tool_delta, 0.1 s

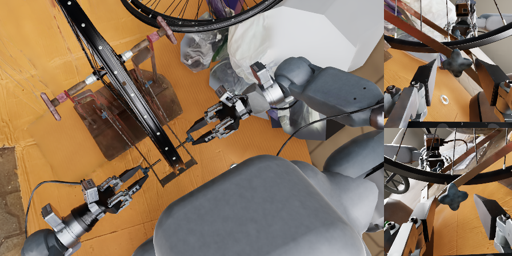R 3 1220 175, -86 14 -50, -31 64 71, 45. L -127 1216 82, 78 3 63, 48 -67 -57, 44. Camera 1428, 0 99 16, 100 0 0

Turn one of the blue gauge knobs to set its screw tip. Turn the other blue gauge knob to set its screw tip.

R501499501501501449501 L498502501499498448501
